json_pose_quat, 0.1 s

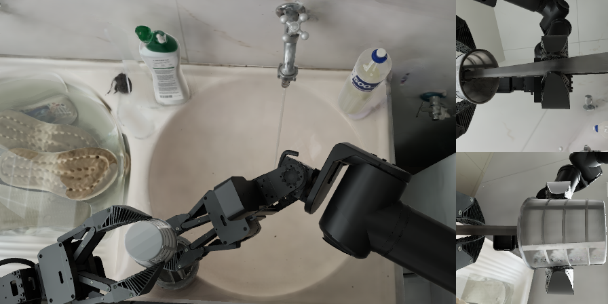R 231 104 214, -43 82 -37, 89 45 -5, 13. L 246 88 339, 32 -87 38, 94 35 0, 58. Camera 208 -8 997, 23 1 -97, 4 -100 0
{"right": {"position": [0.231, 0.104, 0.214], "rotation": [0.486, -0.447, -0.698, -0.276], "gripper": 0.013}, "left": {"position": [0.246, 0.088, 0.339], "rotation": [0.682, 0.318, 0.456, -0.475], "gripper": 0.058}}

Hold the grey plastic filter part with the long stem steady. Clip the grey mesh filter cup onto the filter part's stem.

{"right": {"gripper": 0.000}, "left": {"position": [0.245, 0.086, 0.329], "rotation": [0.667, 0.317, 0.474, -0.480], "gripper": 0.018}}
